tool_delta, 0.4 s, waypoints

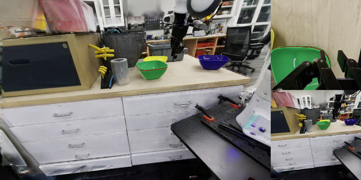R 219 143 668, -2 95 32, 7 32 -95, 28. Camera 308, -4 47 88, 100 8 0

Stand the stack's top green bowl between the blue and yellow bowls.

R404515499497495488501
